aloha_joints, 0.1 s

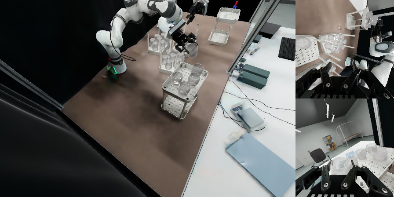R joints -88 -69 82 -107 -147 192 -122, 676 -410 393, 91 -39 -16, -42 -82 -40, 68. L joints 46 35 -86 -122 -31 142 -6, 440 72 341, -21 -81 -54, 3 -56 83, 79. Camera 854 -1148 861, -37 44 -82, 83 56 -7
[0.809, 0.603, -1.507, -2.136, -0.544, 2.476, -0.098, 0.90, -1.528, -1.210, 1.439, -1.876, -2.558, 3.352, -2.124, 0.78]

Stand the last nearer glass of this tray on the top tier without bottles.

[1.056, 0.352, -1.779, -2.205, -0.488, 2.322, -0.307, 0.90, -1.609, -1.269, 1.448, -1.871, -2.649, 3.364, -2.210, 0.32]
